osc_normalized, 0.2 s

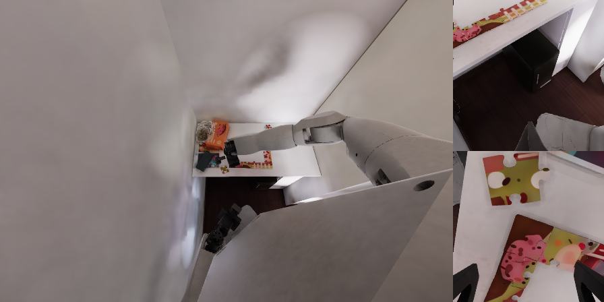R 447 -240 76, -3 0 -100, 95 -32 -3, 75. L 201 -66 181, 20 -75 -63, -97 -25 -1, 0. Base. Head -38 65. Camera 183 7 983, 34 -27 -90, -62 -79 0

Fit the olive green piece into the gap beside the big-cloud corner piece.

[0.045, 0.170, 0.014, 0.028, -0.017, 0.036, -0.67, 0.000, 0.000, 0.000, 0.000, 0.000, 0.000, 1.00, 0.000, 0.000, 0.000, 0.000, 0.000]
